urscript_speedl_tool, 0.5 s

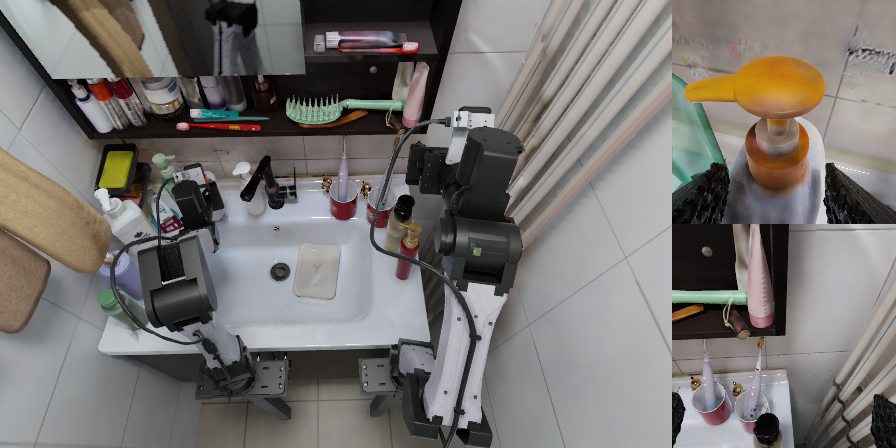R 180 463 429, 6 37 93, 100 0 -7, 94. L -366 800 620, -25 35 90, 96 -3 28, 48. Camera 946, -1 85 53, 100 1 0

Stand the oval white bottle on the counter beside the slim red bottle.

speedl(in_tool([0.000, 0.000, 0.000, 0.00, 0.00, 0.00]), a=5) # right
rq_move(0) # right
speedl(in_tool([-0.001, -0.001, 0.028, 0.00, 0.00, 0.00]), a=5) # left
rq_move(126) # left
